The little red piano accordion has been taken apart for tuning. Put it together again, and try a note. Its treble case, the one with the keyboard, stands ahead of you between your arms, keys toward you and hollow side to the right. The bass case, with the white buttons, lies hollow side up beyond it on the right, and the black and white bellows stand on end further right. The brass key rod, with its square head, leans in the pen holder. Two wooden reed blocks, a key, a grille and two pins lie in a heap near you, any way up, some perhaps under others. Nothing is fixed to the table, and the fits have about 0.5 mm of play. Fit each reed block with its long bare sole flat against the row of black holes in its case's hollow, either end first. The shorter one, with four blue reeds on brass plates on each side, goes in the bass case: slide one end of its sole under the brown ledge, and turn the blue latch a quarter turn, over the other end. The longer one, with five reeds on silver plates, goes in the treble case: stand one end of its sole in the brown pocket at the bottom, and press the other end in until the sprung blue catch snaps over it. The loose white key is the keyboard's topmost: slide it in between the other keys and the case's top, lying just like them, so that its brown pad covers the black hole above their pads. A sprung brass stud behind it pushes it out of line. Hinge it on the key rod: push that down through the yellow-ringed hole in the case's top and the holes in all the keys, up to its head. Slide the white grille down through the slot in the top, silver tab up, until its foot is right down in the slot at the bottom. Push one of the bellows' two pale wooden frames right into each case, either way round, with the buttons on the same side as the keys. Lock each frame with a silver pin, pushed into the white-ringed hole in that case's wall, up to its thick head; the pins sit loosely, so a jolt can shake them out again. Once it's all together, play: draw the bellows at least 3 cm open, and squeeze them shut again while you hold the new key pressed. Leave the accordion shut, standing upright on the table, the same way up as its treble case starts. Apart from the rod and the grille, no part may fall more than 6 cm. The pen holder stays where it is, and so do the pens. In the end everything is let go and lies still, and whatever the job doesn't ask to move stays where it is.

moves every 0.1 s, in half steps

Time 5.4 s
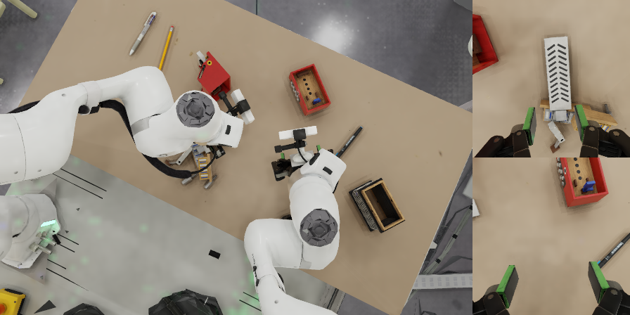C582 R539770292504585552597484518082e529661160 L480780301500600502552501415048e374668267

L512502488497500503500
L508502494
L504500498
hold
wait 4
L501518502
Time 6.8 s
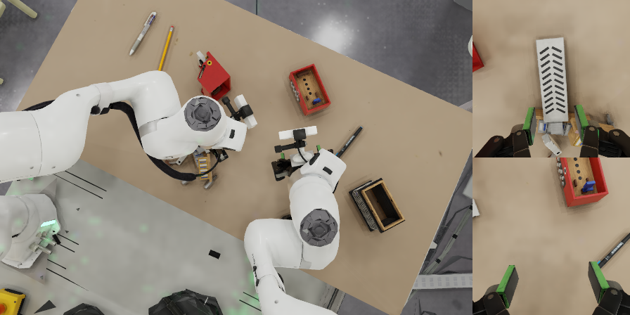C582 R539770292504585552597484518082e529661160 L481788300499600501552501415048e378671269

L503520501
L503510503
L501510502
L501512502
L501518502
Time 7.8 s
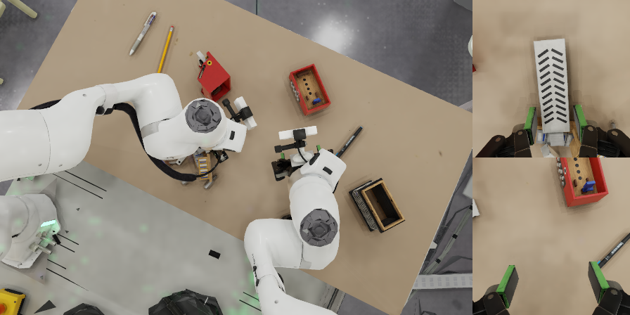C582 R539770292504585552597484518082e529661160 L481792300499600500552501415041e380672271

L501502502498500501460
L502502499500500500464
L502502499500500500465
L500502500500500500466
L500502500500500500465
hold
L493464503499510498490
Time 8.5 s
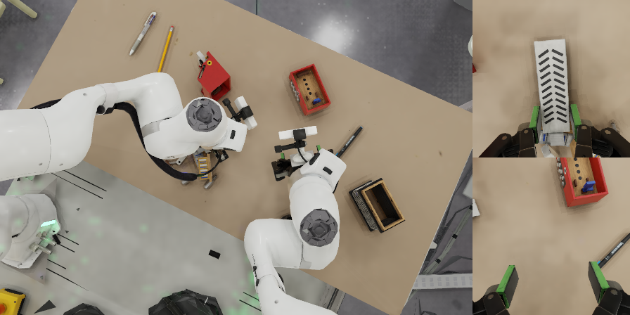C582 R539770292504585552597484518082e529661160 L481792300499600500552501415035e380672271

L483428505497522499490
L454414516497542497490
L435432520496556495490
L419470525494560492490
L414478529494560492490
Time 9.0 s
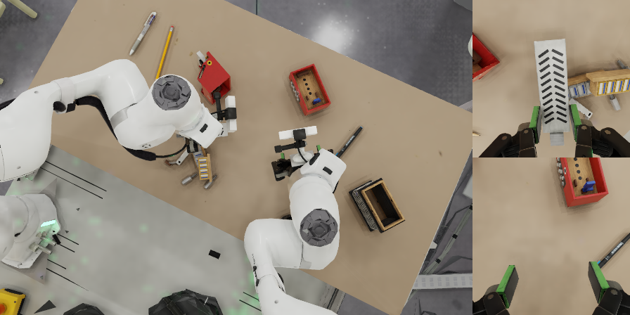C582 R539770292504585552597484518082e529661160 L468778306502600497508497400035e366665263

L408488530497560493490
L404496531497560493490
L406516530498560490490
L409524531497562488490
L418540527500560489490
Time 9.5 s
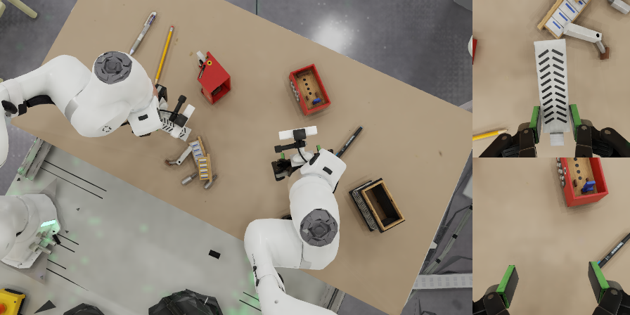C582 R539770292504585552597484518082e529661160 L444781314506599492453496412035e355662256

L425546524500560489490
L446556517500550489490
L460558513499540492490
L485548506500522496490
L499534503501508497490
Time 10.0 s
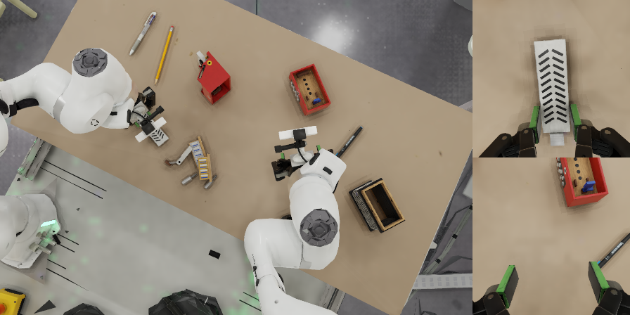C582 R539770292504585552597484518082e529661160 L433795318509599489425499434035e356662259

L502512499
hold
hold
hold
hold
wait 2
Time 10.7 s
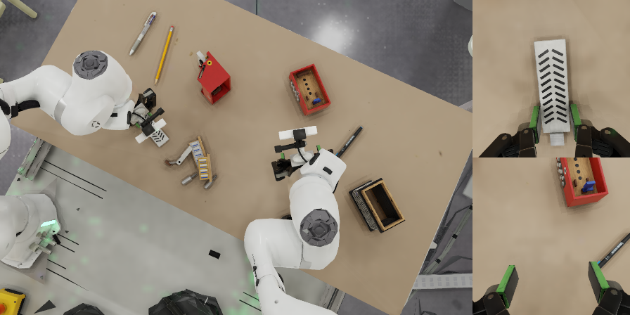C582 R539770292504585552597484518082e529661160 L433796318510599489425500434035e356662260

hold
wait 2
R476494504486480493460 L500498500498500501514
R453488508471458484460 L501498502498500501510
R438480514463450486460 L501492502500500500510
R447482514464452487465 L501488502
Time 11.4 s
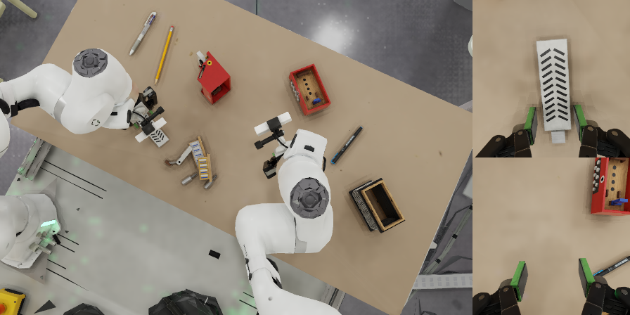C582 R530768293501593538587481544061e529661162 L434795318510599489425500434045e356662259

R448488512466450493474 L504462494505486502500
R445484513467448495483 L510438487508472503500
R444482512469448498492 L518446477514458507500
R444484512470448500500 L520472471516446506500
R444484512469446505500 L529492467519440505500
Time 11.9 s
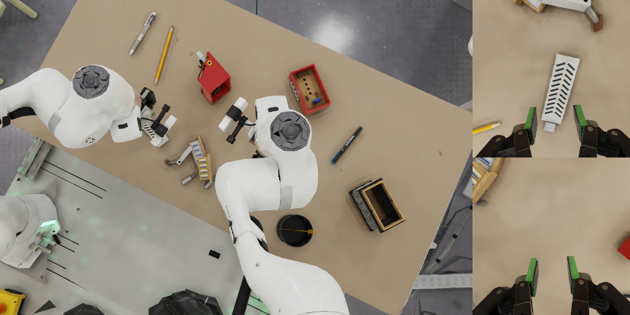C582 R515765295494600505550498586035e528663178 L438784313509600502453506412045e350661249

R445482513468446507500 L531488467521440502500
R443480514470448511500 L531484462520442500500
R442480512471448513500 L536488462521442497500
R444480512473448518500 L541492458522442495500
R444480512472448521500 L542490455523442492500
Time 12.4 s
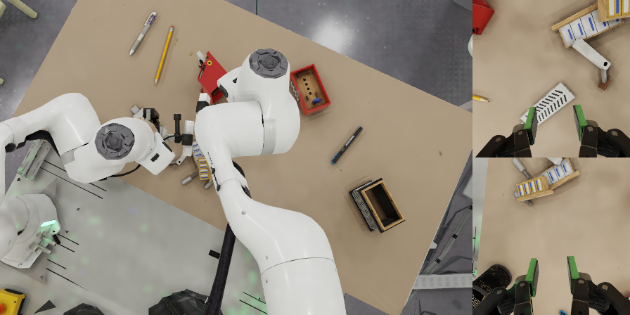C582 R501761297489597478507523597035e526668196 L447781304505598521500521402045e351662242

R445482513473448523500 L545490454523442488500
R445480513474450525500 L544492457523442488500
R468484512485472515500 L546496456524444485500
R494490507495494504500 L550496454523444483500
R504494498 L549498452523444479500
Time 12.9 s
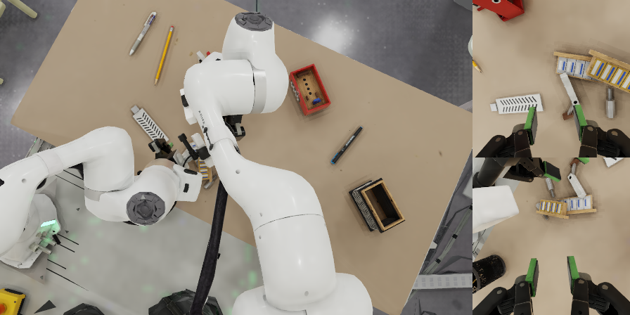C582 R491759300484589458473537589035e524679213 L458779291502591541551534421045e356663238

R500498496 L548500455523448477500
R497502499 L532500473515468485500
L529502476515470485500
L519502487510478487500
L527504473514476487500
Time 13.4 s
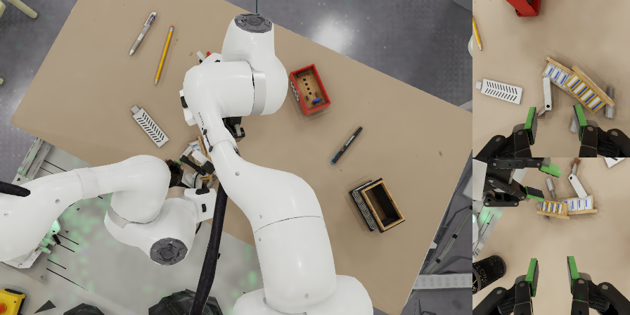C582 R491758299484590458473537589035e524678212 L466780282499584555580534450045e365664248

L519500483510478487500
L534500474516468478500
L537502470521458469500
L538508457530452463500
L539510463528454464500
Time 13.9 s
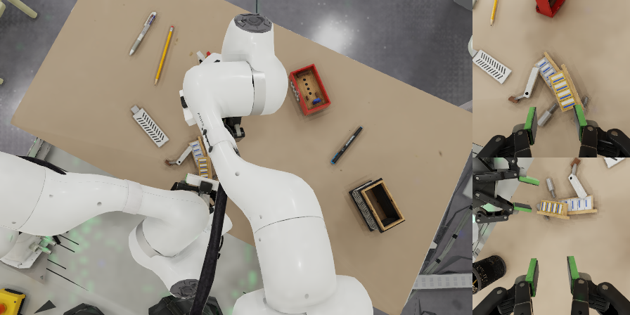C582 R491758299485590458473537589035e524678212 L473781274497573568598517486045e379670267

L533510477525458463500
L532516477526458460500
L519514487516476476500
L509504496506494493500
L503494507
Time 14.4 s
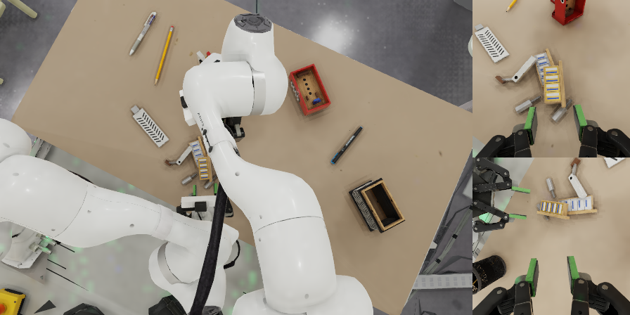C582 R491758299485590458473537589035e524678212 L478783271495564577600496509045e391677267

hold
L500502496
hold
hold
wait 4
L498514514
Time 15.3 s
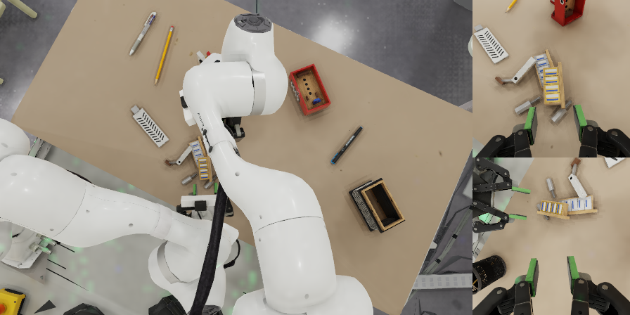C582 R491758299485590458473537589035e524678212 L478783271495564577600496509045e391677267

L497524528
L497528528
L500520520
L500512515
L499514513
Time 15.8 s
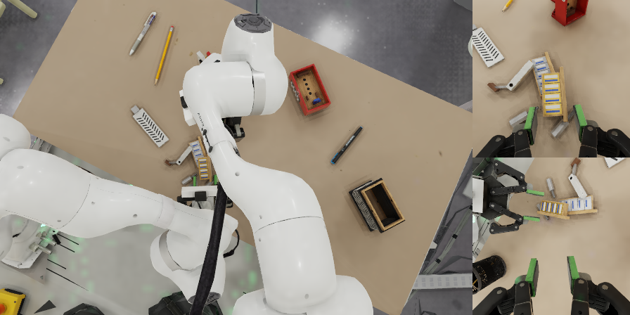C582 R491758299485590458473537589035e524678212 L477788277495564577599496509045e391678269

L499514513
L499508507
L499506507
L500508509
L499510513
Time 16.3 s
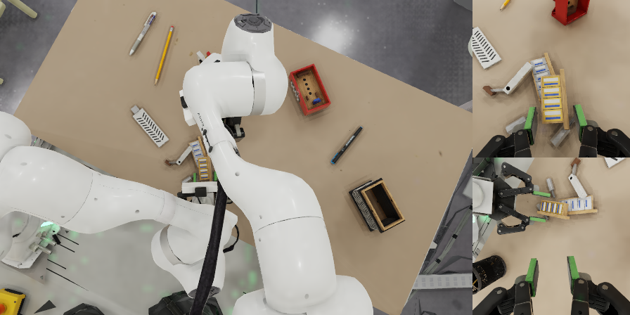C582 R491758299485590458473537589035e524678212 L477790279495564577599496509045e392679270

L500510511
L500504504
hold
L499500498500502500460
L497500499500502500460
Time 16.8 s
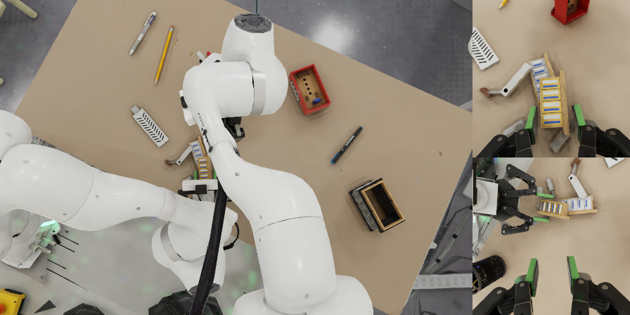C582 R491758299485590458473537589035e524678212 L477791280495564577600496509043e392679271

L498500501500500500460
L498498501500500500467
L500500500500500500468
L500500500500500500468
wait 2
R471532504 L498466501502504504490
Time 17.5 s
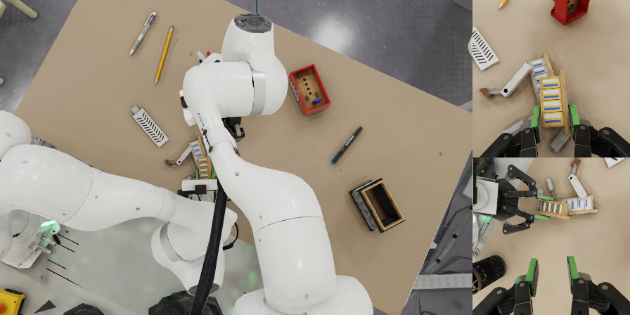C582 R491759299484590458473537589035e524679212 L477791280496564577600497508033e391678270

R440562507 L499432503502508505490
R449554507 L500436509504526518490
R485518505 L498470516505542531490
R512484503 L497502523508546534490
R504492498 L502494525511548535490
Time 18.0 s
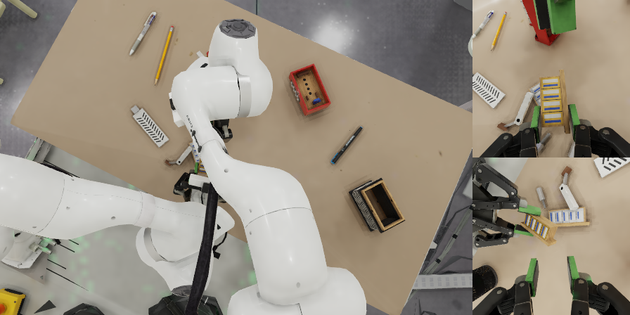C582 R485765300485590459473536589035e522680214 L477782283504561580597516483033e383672266

R493506499 L502486519513546534490
R496504502 L499488518514544533490
L501492522517544534490
L503490521518544536490
L503488521521540537490
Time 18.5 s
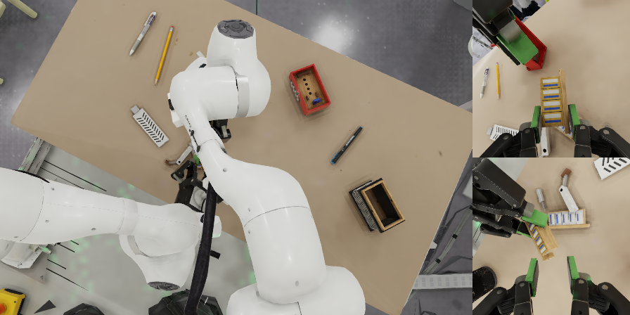C582 R484766300485590458473537589035e522681214 L477778289520552583568554450033e375668261

L502488519522540536490
L502490519524538535490
L500492520524538535490
L503490521527536536490
L503490521530536537490
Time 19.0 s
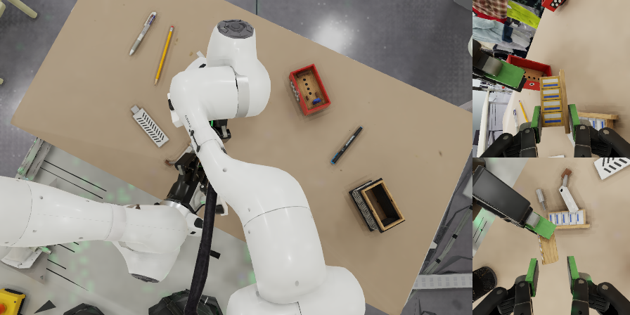C582 R484766300485590458473537589035e522681214 L477775293533541585526583450033e371666257

L503488521531534536490
L502490519531532536490
L503494512518518521490
L502498504504504505490
L504498498
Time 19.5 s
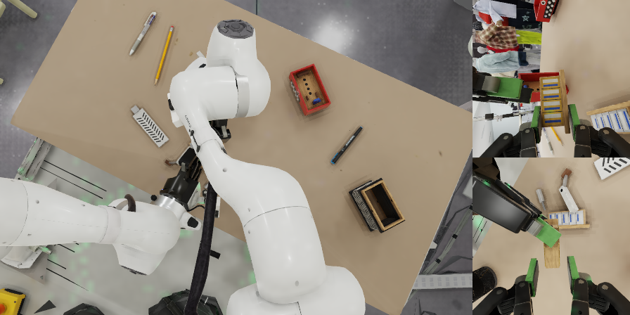C582 R484766300485590458473537589035e522681214 L477774296540534585501593462033e370665256

hold
hold
hold
R499514492
R495526485
R493532484
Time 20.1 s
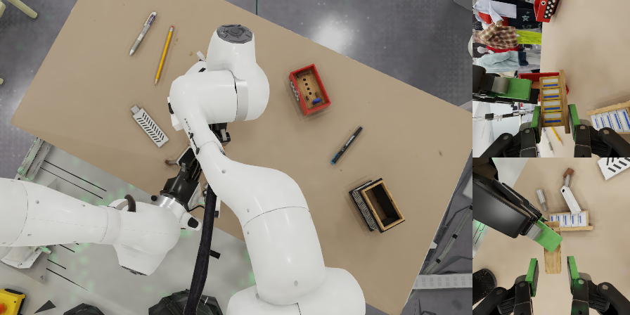C582 R483769298485589458473537589035e521680214 L477774296540534585501593462033e370665256

R494518492
R496512495
R498512496
R498518495
R498510496
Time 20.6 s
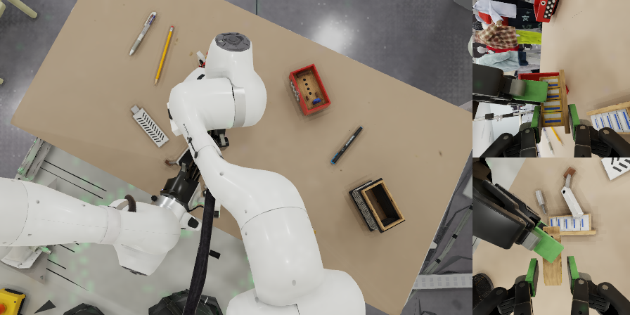C582 R482773296485589458473537589035e521679213 L477774296540534585501593462033e370665256

R497508497
R496510495
R498516495
R498512496
hold
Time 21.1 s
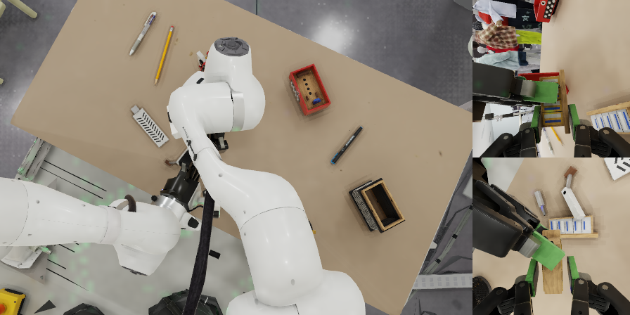C582 R482775295485589458473537589035e521679212 L477774296540534585501593462033e370665256

hold
R498500501500500500464
R498502501500500500464
R500502500500500500466
R500502500499500498476
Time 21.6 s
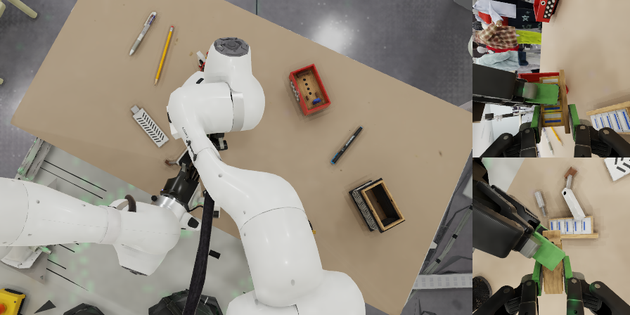C582 R482775295485590458473537589023e521679212 L477774296540534585501593462033e370665256

R500502500499500498477
R500500500500500500477
R500500500500500500477
hold
L501498502500500500514
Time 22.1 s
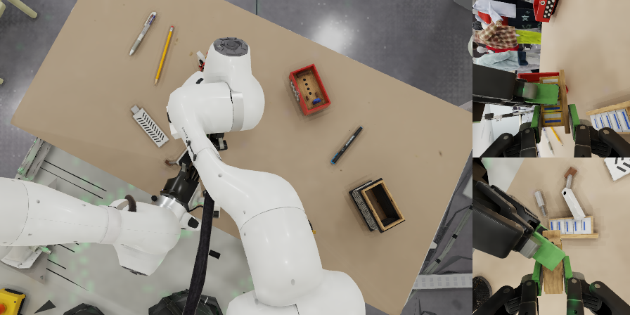C582 R482775295485590458473537589023e521679212 L477774296540534585501593462033e370665256

L500498500500500500512
L500498500500500500512
L499502498500500500507
L483490466
L467476434
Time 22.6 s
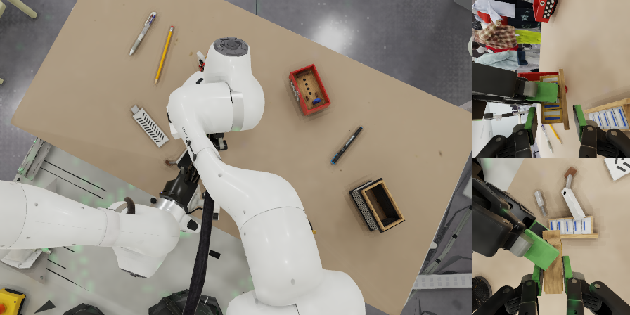C582 R482775295485589458473537589023e521679213 L476773292540535585501592462045e369665254

R531486521500522485490 L471474445
R563472540500546470490 L486490482
R590468555501552467490 L501512513
R590476556502550469490 L506508508
R595490561502548471490 L503496497
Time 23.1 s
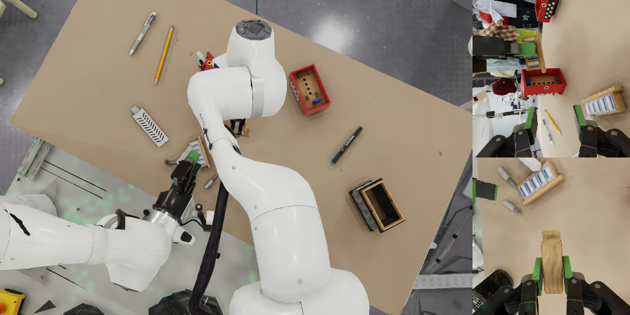C582 R500770306492593464520536591023e523681215 L474770288540534585501593462045e364663248

R595490563501546473490
R597494562502544475490
R597496562505542476490
R595502561505544476490
R595504561506544478490
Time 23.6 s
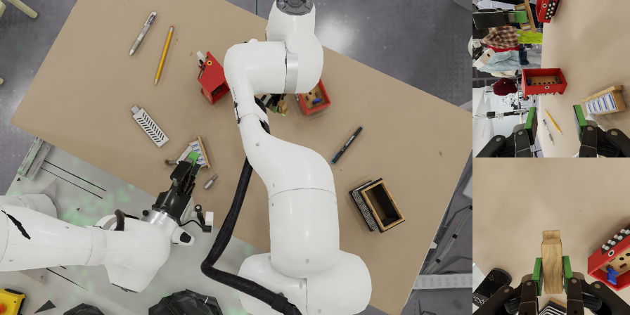C582 R526770323500595470563523574023e527690224 L473770288540534585501593462045e364663247

R597510562507548477490
R596514560508552474490
R583522555510554474490
R573530551510556474490
R538520527507532486490
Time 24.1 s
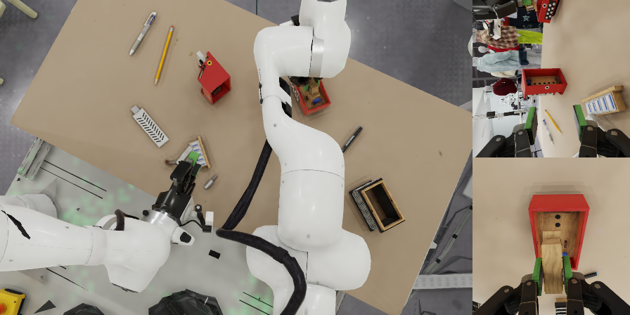C582 R548776336508597477593501537023e530703233 L473770288540534585501593462045e364663247

R510502509501506497490
R494490496
R497496497
hold
hold
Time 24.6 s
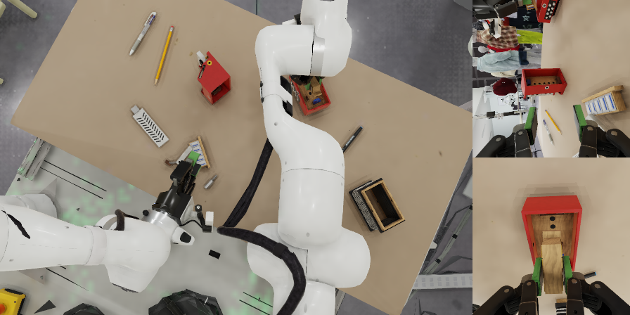C582 R548775337509597476593501536023e531704234 L473770288540534585501593462045e364663248

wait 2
R500506500
R501514502502500499490
R501522502
R499522503
R498516501
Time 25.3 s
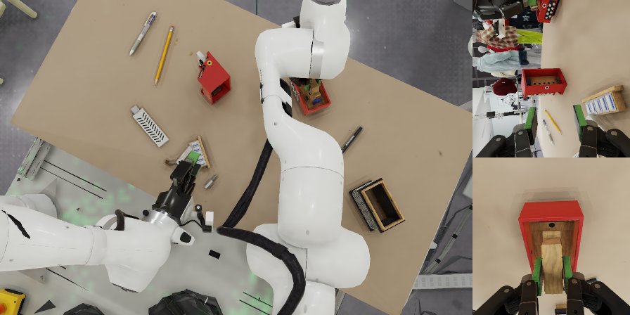C582 R548779337509597477593500537023e531703234 L473770288540534585501593462045e364663248

R499516503502502499490
R500520500504502500490
R500516500
R498512496508500503490
R497510499513500505490
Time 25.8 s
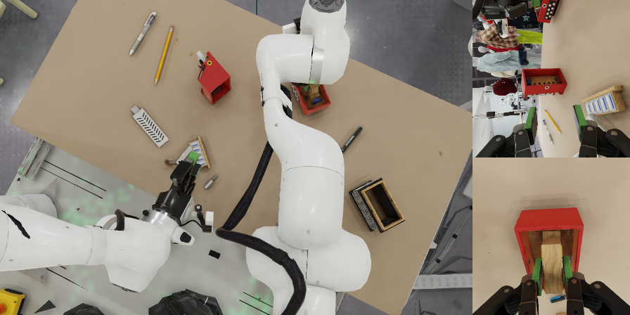C582 R549782338508598481593500536023e530702232 L473770288540534585501593462045e364663248

R498512496521500508490
R498510496524500509490
R498512496524498509490
R497514497522498510490
R497514497522500510490
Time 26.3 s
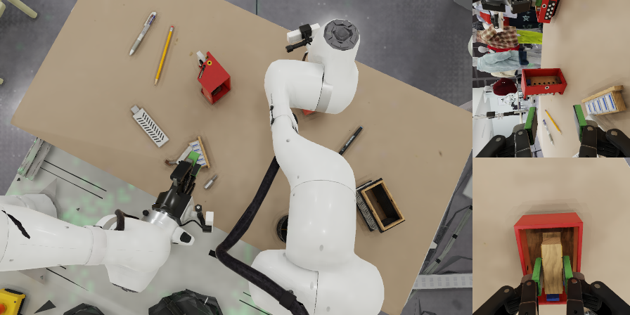C582 R549785338499600502593500536023e531687222 L473770288540534585501593462045e364663248

R497514497524500509490
R496512500521500508490
R495514502518500507490
R497510508511500504490
R495506509
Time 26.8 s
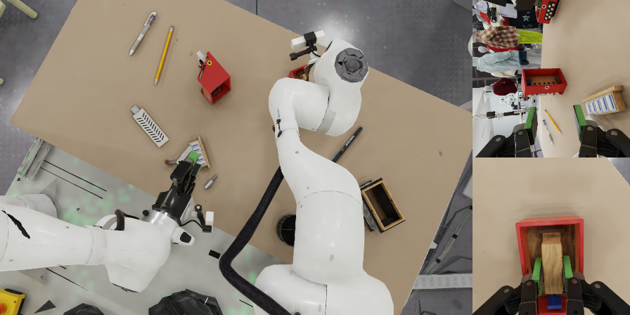C582 R548787339494598517593500536023e533682217 L473770288540534585501593462045e364663248

R494506507
R495506504
R496506502
R498506501
R498504501
R496506502
R498506501
R498504501
R498504501
R499502503
R499502507
R498502510
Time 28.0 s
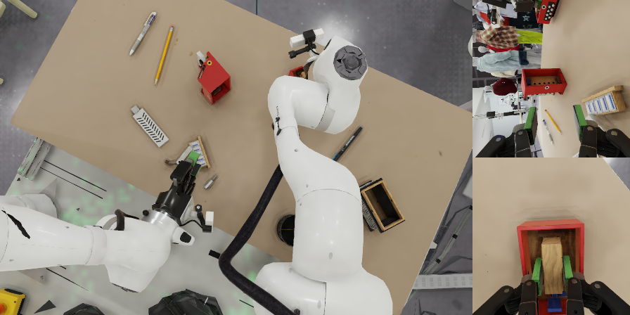C582 R548787340494598517593500536023e532683218 L473770288540534585501593462045e364663248

R499502507
R499502503
hold
hold
R500500500500500500514
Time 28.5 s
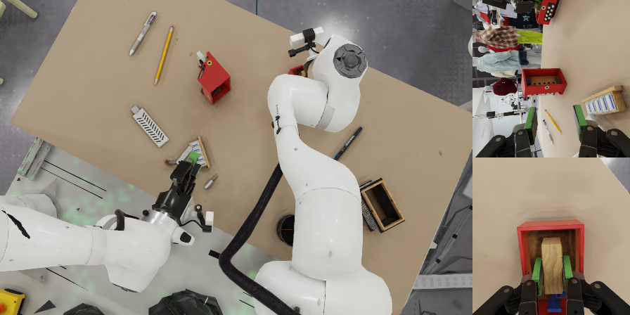C582 R547787341494598517593500536023e532683218 L473770288540534585501593462045e364663248

R500498500500500500507
R500498500500500500507
hold
R505468496500502500500
R507442490500504500500
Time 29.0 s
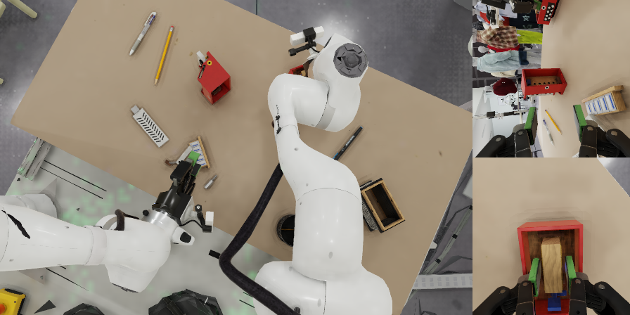C582 R548784341494598517594500535030e532683218 L473770288540534585501593462045e364663248

R506432484495528502500
R504446483490550507500
R505468487489556505500
R505470487491556504500
R508474483491558504483
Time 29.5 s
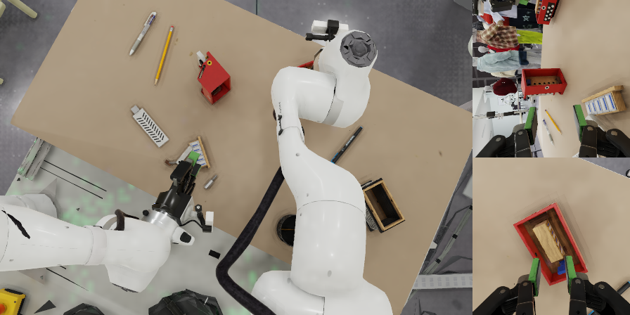C582 R549773338495599512599506489029e531680214 L473770288540534585501593462045e364663248

R505474482491558504483
R505482482490558502485
R505486482490558502494
R505490482490558502500
R508494483492558501500
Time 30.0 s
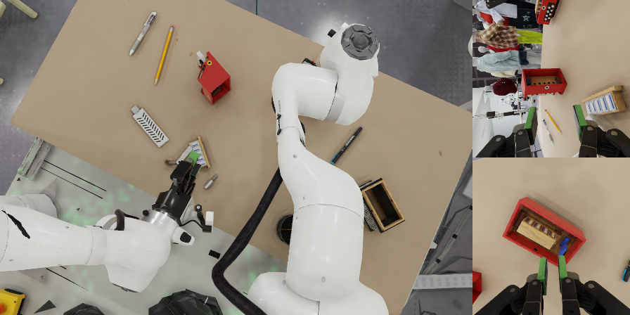C582 R550769333497600506578506438012e529679214 L473770288540534585501593462045e364663248

R506502484491558500500
R505508487493558499500
R504514489492558497500
R506516489493558499500
R501510493495532498500
